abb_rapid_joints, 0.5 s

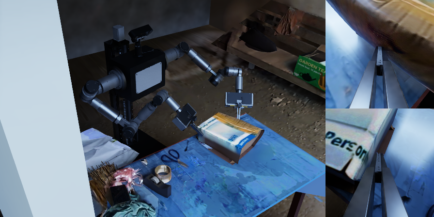R joints 142 -114 -108 -87 -8 93 6, 609 -16 90, 73 24 -64, 32 -95 1, 0. L joints -137 -67 125 -95 -55 74 10, 692 229 88, 46 -56 -69, -78 -63 -1, 0. Torso joints 488. Base. Camera 1484 -1208 1264, -58 59 -56, 71 70 0
T_ROB_R: MoveAbsJ [141.6,-113.8,-107.8,-87.4,-8.3,93.3,6.1], vmax, fine, tool0;
T_ROB_R: g_MoveTo 0.0;
T_ROB_L: MoveAbsJ [-137.0,-66.7,125.3,-94.7,-55.3,73.9,9.9], vmax, fine, tool0;
T_ROB_L: g_MoveTo 0.0;
Set_torso [488.1];
Set_base [0.0,0.0,0.0];

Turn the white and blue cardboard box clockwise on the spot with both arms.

T_ROB_R: MoveAbsJ [141.1,-114.2,-108.5,-88.6,-9.9,94.4,7.3], vmax, fine, tool0;
T_ROB_L: MoveAbsJ [-137.6,-68.2,125.7,-93.2,-55.2,73.5,10.3], vmax, fine, tool0;
Set_base [0.0,0.1,0.2];
